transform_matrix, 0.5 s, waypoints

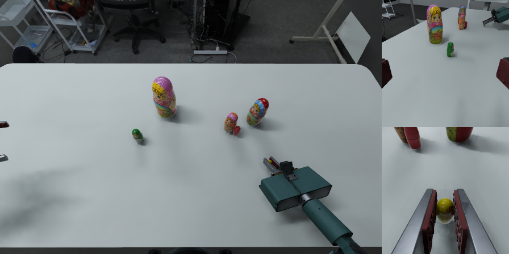R 527 -251 31, 82 24 -52, 26 -96 -2, 12. L 525 446 197, 39 -86 -31, -91 -42 1, 86. Base. Head 0 62. Camera 352 0 589, 47 0 -88, 0 -100 0
right matrix: 0.503 0.263 0.823 0.527 0.115 -0.964 0.238 -0.251 0.857 -0.025 -0.515 0.031; gripper: 0.012
left matrix: 0.141 -0.909 0.392 0.525 -0.280 -0.417 -0.865 0.446 0.949 0.012 -0.314 0.197; gripper: 0.086
base: 0.000 0.000 0.000
head: 0.000 1.080

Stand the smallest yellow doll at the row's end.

right matrix: 0.469 0.361 0.806 0.525 0.176 -0.932 0.315 -0.166 0.866 -0.006 -0.501 0.040; gripper: 0.000
left matrix: 0.153 -0.907 0.392 0.524 -0.277 -0.420 -0.864 0.446 0.949 0.023 -0.316 0.197
base: 0.000 0.000 0.003
head: 0.000 1.079
